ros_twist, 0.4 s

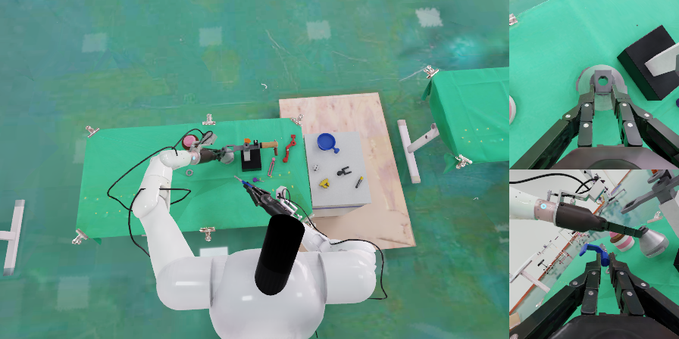R 363 51 208, 68 73 -4, 51 -52 -69, 12. L 565 180 105, 39 -42 -82, -53 -83 18, 22. Camera 55 30 1415, 30 -1 -95, -3 -100 0

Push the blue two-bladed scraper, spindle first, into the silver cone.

right_twist: {linear: {x: -0.033, y: -0.082, z: 0.118}, angular: {x: -0.07, y: -0.42, z: 0.17}}
right_gripper: {position: 0.000}
left_twist: {linear: {x: -0.047, y: -0.001, z: 0.052}, angular: {x: -0.24, y: 0.27, z: 0.29}}
left_gripper: {position: 0.000}
